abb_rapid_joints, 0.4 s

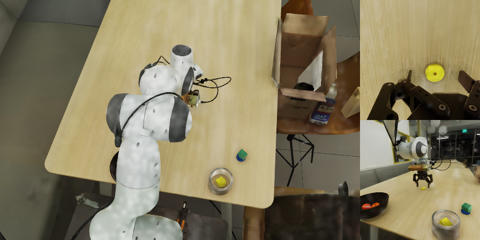R joints 5 32 -3 -108 2 140 -2, 636 19 14, 0 0 -100, -3 100 0, 88. Camera -206 -173 1297, 51 12 -85, 23 -97 0
MoveAbsJ [4.9,31.8,-3.4,-107.8,2.0,140.5,-1.7], vmax, fine, tool0;
g_MoveTo 87.8;

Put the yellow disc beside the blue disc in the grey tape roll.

MoveAbsJ [4.7,31.7,-3.2,-107.8,2.0,140.5,-1.7], vmax, fine, tool0;
g_MoveTo 83.8;
